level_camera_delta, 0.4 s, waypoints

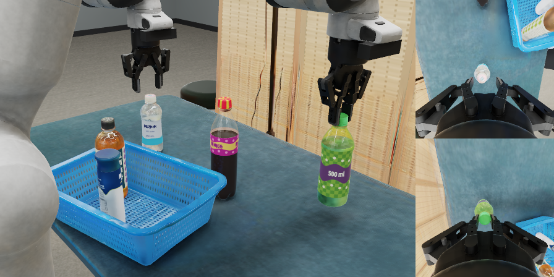R 265 327 873, 0 100 0, -80 0 -59, 29. L -162 372 1215, 0 100 -4, -79 -2 -62, 58. Camera 569, 0 40 92, 100 0 0

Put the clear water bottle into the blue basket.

R499501499500500500472 L504504507504501500499
